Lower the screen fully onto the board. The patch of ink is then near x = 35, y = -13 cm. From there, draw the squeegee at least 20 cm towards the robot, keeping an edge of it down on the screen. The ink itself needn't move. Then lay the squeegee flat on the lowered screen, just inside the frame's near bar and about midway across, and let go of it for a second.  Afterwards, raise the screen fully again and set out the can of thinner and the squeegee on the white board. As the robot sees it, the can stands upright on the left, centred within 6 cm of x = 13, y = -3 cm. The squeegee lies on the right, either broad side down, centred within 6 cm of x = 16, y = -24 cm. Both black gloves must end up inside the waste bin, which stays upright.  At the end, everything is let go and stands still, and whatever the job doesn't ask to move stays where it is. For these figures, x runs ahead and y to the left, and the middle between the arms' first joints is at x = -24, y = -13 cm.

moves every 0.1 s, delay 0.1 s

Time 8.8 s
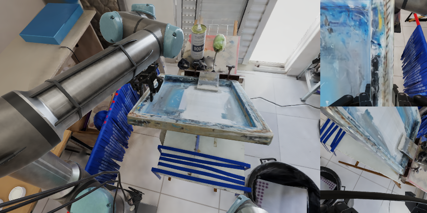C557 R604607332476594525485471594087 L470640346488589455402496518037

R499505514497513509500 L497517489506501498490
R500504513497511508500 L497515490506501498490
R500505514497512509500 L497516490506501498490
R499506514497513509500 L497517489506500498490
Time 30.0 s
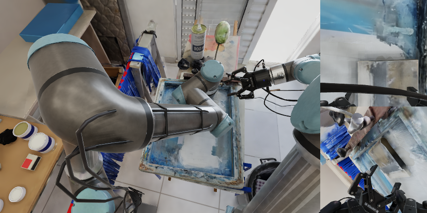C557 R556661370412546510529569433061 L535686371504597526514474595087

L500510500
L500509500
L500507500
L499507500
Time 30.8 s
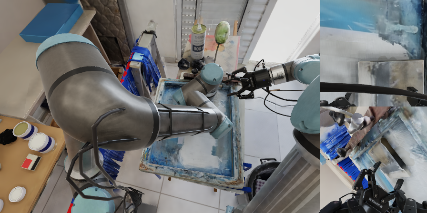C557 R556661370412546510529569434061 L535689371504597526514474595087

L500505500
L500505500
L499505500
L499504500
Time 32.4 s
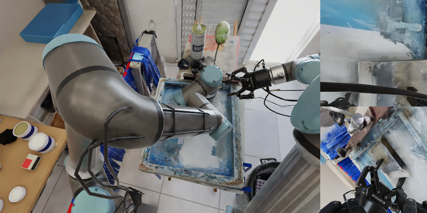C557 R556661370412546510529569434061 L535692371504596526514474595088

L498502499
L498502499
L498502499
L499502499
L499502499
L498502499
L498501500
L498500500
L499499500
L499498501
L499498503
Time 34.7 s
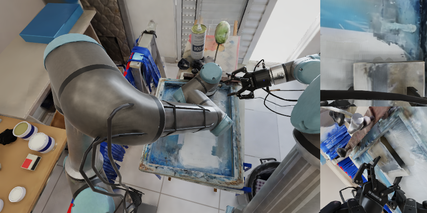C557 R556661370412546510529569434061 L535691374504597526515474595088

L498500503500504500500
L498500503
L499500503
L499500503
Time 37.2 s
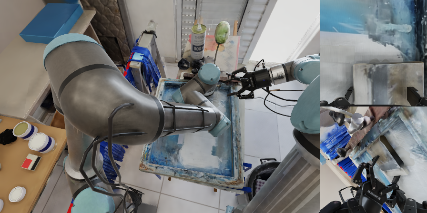C557 R556661370412546510529569434061 L535691375506595531518468593088

L500480501525500495500
L500479500527500494500
L500478500527500494500
L500478500528499494500
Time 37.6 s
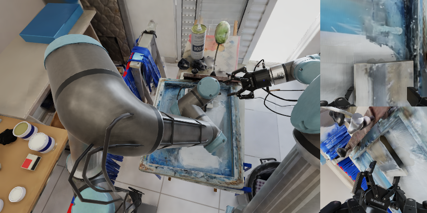C557 R556661370412546510529569433061 L535687375509586550517450585088

L500476500527499494500
L500476501527499494500
L500475504523499494500
L501474506519499495500
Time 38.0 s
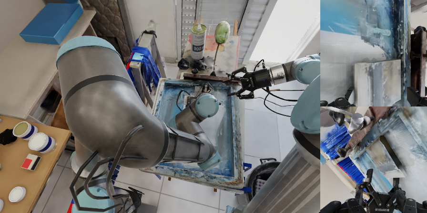C557 R556661370412546510529569433061 L535682375513573568515431571088

L500500500500500500500
L500500500500500500500
L499509497
L499509497
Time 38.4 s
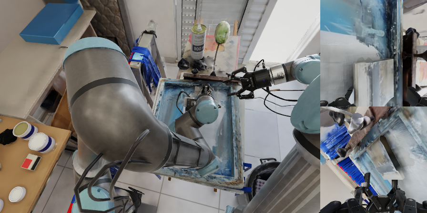C557 R556661370412546510529569433061 L535682375513571569514430570088

L499506497
L499504498
L499502498
L499501499
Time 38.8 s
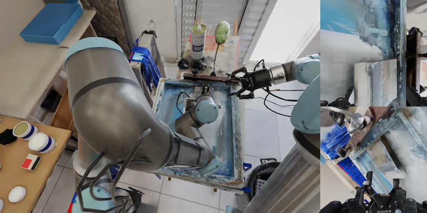C557 R556661370412546510529569433061 L535683374513572568515431571088

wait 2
L500497499502500499500
L500494499504500499500
L500489500507500498500
L499485501509500497500
L500481502510500497500
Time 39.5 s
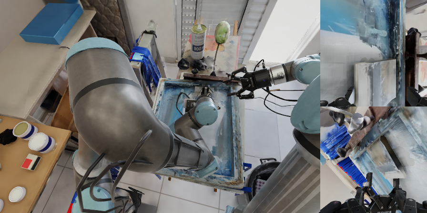C557 R556661370412546510529569433061 L535681374513569571514428568088

L500478503510500497500
L501477506508500498500
L501477508507500499500
L502477511504500499491
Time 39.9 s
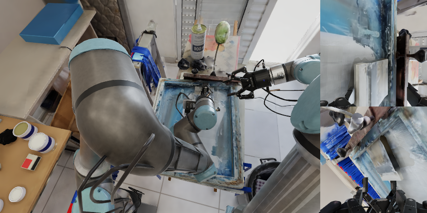C557 R556661370412546510529569433061 L535676375515563576512423562088

L503477513503500499491
L503480513502500499491
L502485508
L501488503501500500478
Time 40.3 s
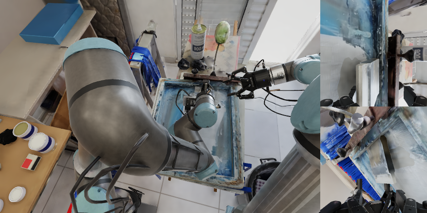C557 R556661370412546510529569433061 L535672377515562577512421561078

L500493497500500500460
L499496494500500500460
L498500491500500500460
L498504490500500500460
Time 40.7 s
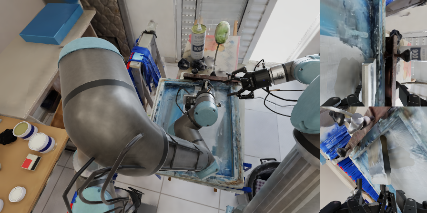C557 R556661370412546510529569433061 L535671377515562577512421561051

L498505491500500500460
L499504492500500500467
L499503494500500500461
L500502496500500500473
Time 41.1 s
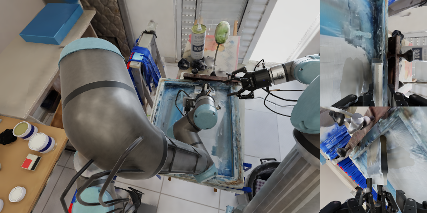C557 R556661370412546510529569433061 L534673374515562577512422561015

L499500497500500498485
L498498497500500496485
L495495494499501491485
L493493491497501487490
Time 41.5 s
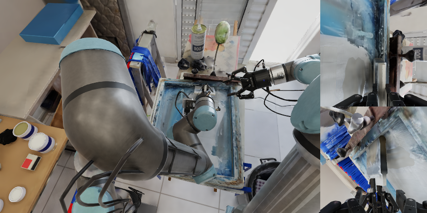C557 R556661370412546510529569433061 L534673373516562577511422561014

L494492492497501488490
L493490492497501486490
L492490491497501485490
L492490491497502485490
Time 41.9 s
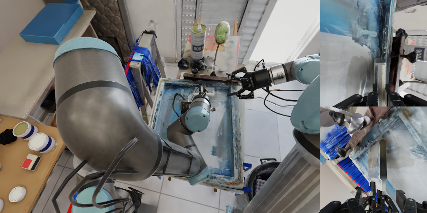C557 R556661370412546510529569433061 L532672371524562575503422563014

L492491492497502486490
L493491492497502487490
L493491492497501487490
L494491493498501488490
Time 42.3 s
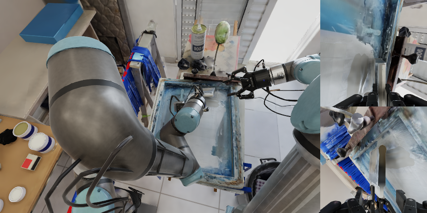C557 R556661370412546510529569433061 L530670369533560573494425565014

L494492493498501489490
L494492494498501489490
L495493495498501490490
L496494496499501492490
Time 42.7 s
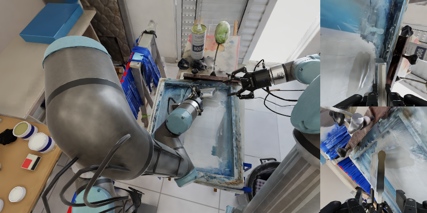C557 R556661370412546510529569433061 L529669367538559571489426567014

L496494496499501493490
L496495496499501493490
L497495496499501494490
L497496497499500494490
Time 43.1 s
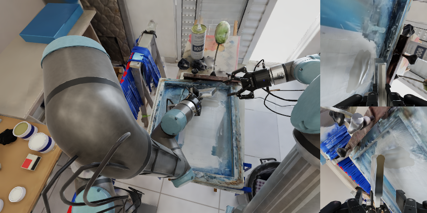C557 R556661370412546510529569433061 L528667366542557570485428567014

L497497497499500495490
L497497498499500495490
L497497498499500496490
L497497498499501496490
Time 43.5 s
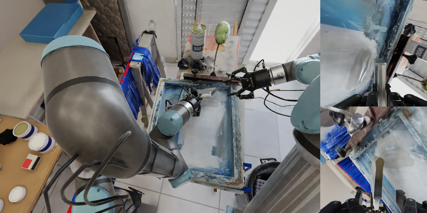C557 R556661370412546510529569433061 L528667365545556570482429568014

L498497498499501496490
L498497498499501496490
L498497498499500496490
L498497498499500496490
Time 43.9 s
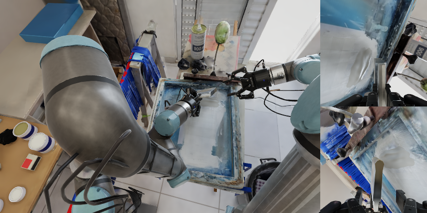C557 R556661370412546510529569433061 L527666364547555569480430569014

L497498498499500496490
L497498498499500496490
L498498498499500496490
L498498499
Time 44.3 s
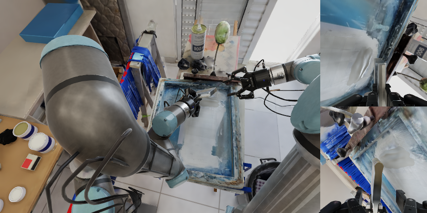C557 R556661370412546510529569433061 L526666364549554568478431570014

hold
hold
hold
hold
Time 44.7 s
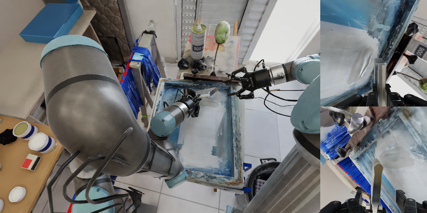C557 R556661370412546510529569434061 L526665364550554568477432570014

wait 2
R497502500
R493504501
R488507501
R483510501499500501500
R484510501
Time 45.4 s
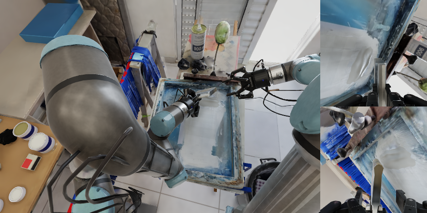C557 R554662370412546510529569434061 L526665364550554568477432570014

R483512501
R482512501
R484510501
R483511501499500501495
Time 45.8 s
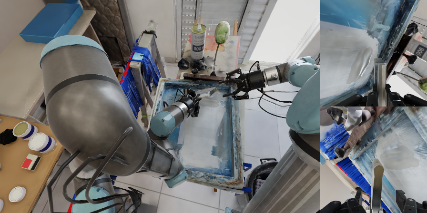C557 R550664371411546510528569433061 L526665364550553568477432570014

R482511501499500501495
R481512501499500501495
R480512501
R480512501
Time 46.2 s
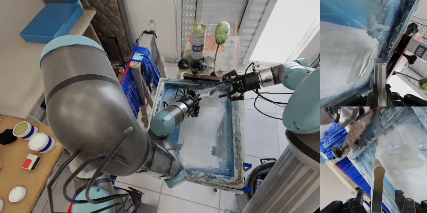C557 R546666371411545509528569433056 L526665364550554568477432570014

R481511501
R485509500
R489507500
R492505500
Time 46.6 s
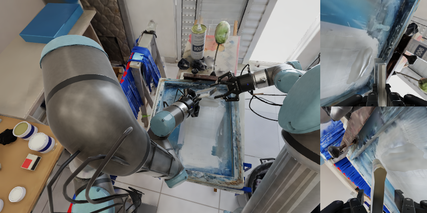C557 R542668372411545509528569433056 L526665364550554568477432570014

R494504499499500501470
R496503499499500501470
R497502499499500501460
R498502499499500500460
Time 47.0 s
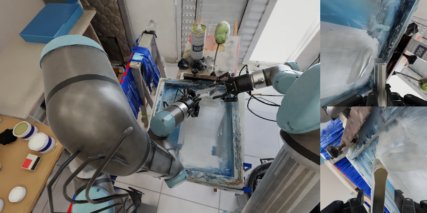C557 R541669372411545509528569433044 L526665364550554568477432570014

R499502499499500500460
R499501499499500500471
R500501499500500500478 L500500500500500500516
R500501499500500500478 L501500500500500500516
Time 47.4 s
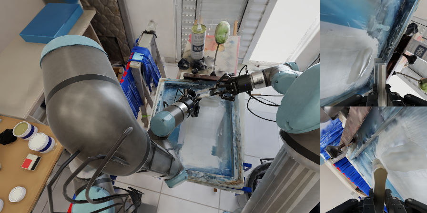C557 R541669372411545509527569433021 L526665364550554568477432570014

R500501499500500500478 L500500500500500500540
L500499499500500500540
L498497497500500500536
L496496495500500500526
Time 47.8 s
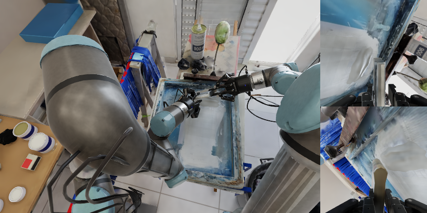C557 R541669371411545509527568432021 L526665364550554568477432570043

L495494493500500500513
L495494494
L495494494
L495495494
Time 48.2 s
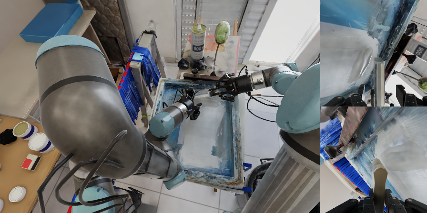C557 R541669371411545509527568432021 L525664362550554568477432570057

L495495494
L495495494
L495495495
L496495495
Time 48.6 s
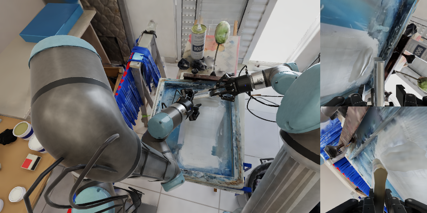C557 R541669371411545509527568432021 L524663361550554568477432570057

L496496496
L497497496
L497497497
L497497497
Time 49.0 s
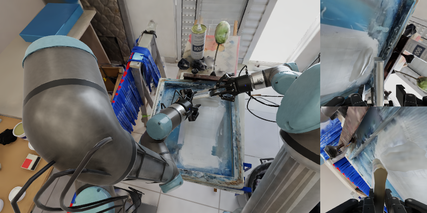C557 R541669372411545509527568432021 L523662360550554568477432570057

L497497497
L497497497
L497497497
L497497497
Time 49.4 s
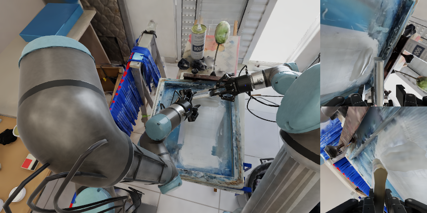C557 R541669372411545509527568432021 L523662359550554568477432570057

L497497497
L497497497
L497497497
L497497497
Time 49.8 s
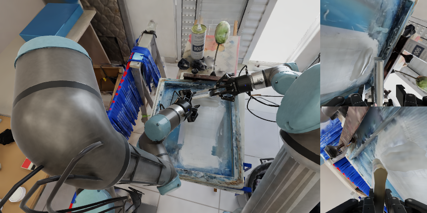C557 R541669372411545509527568432021 L522661358550554568477432570057

L497498497
L498498498
L499499499
hold
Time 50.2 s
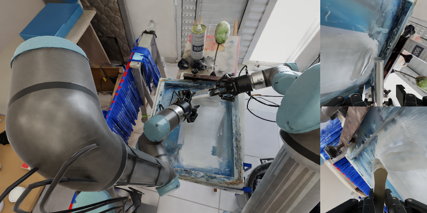C557 R541669372411545509527568432021 L522661358550554568477432570057

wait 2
R500500500505499499490 L495501498498498500500
R500500500509498498490 L492502497496495500500
R501501500515496497490 L487504494494492499500
R500502498520495497490 L483506493492489499500
R500502497519495497490 L484506493492490499500
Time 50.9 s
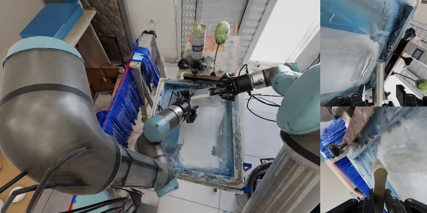C557 R541669372412545512531575441021 L519661357546556569473435571057

R500502497521494497490 L482507492491489499500
R500502497522494496490 L481507492490488499500
R500502497519494496490 L483507493491490499500
R500502497521494496490 L482507492491489499500
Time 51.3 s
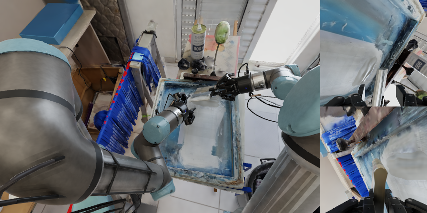C557 R541669372412546515536583457021 L515663355540561568466441573057

R501502497522494496490 L481507492490488499500
R500502498519495497490 L483506493491489499500
R500502498521494497490 L482507492491489499500
R500502498522494496490 L481507492490488499500
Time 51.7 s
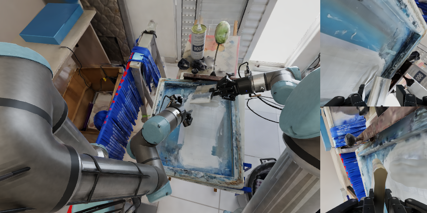C557 R541669372413545519540588474021 L511665353535566566458447574057

R500502497520495497490 L484507492491490499500
R500502497521494496490 L482507492491489499500
R501502497522494496490 L482507491490488499500
R500502497519495496490 L484506492491489499500
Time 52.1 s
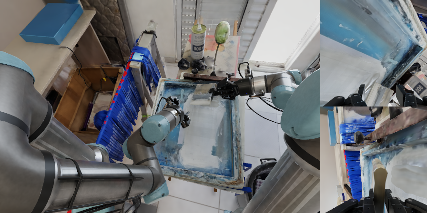C557 R542669372413544523543590489021 L507666351530570564452453574057

R501502497521494496490 L482507492490489499500
R500502497522494496490 L481507491490488499500
R500502497519494497490 L483506493491489499500
R500502497521494497490 L482507492491489499500
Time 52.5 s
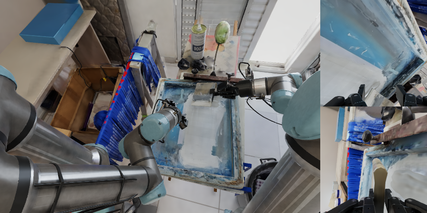C557 R542669371413543526546588508021 L503668349524575561444459572057

R500502497522494496490 L482507492490488499500
R500502498519495497490 L484506493491489499500
R500503497521494496490 L483506492491489499500
R500503497522494496490 L482506492490488499500
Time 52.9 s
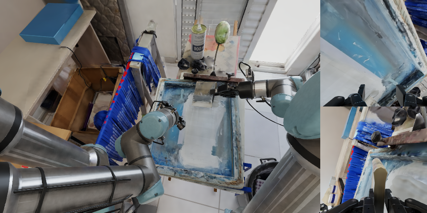C557 R542669371413541529548584525021 L498669347519580557437465570057

R500503497519495497490 L484506493491489499500
R500503497520494497490 L483506492491489499500
R500503497521494496490 L482507491490488499500
R500503497519495497490 L484506492491489499500
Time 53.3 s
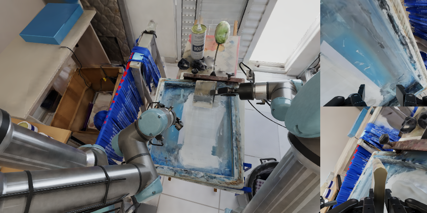C557 R542669371413538532549577542021 L494671345515584553431471566057

R500503497521494496490 L483506492490489499500
R500503497522494496490 L482506492490488499500
R500503497519494497490 L484506493491489499500
R500503497521494497490 L483506492491488499500
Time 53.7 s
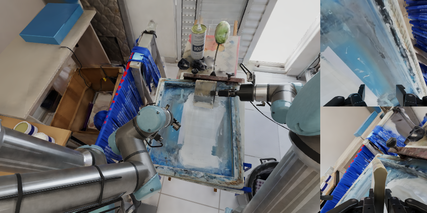C557 R543669371413535534549566557021 L490672343511588547425477561057

R500502497522494497490 L482507492490488498500
R500502497519495497490 L484506492491489499500
R500502497520494497490 L483506492491489498500
R500502497521494496490 L482506491490488499500
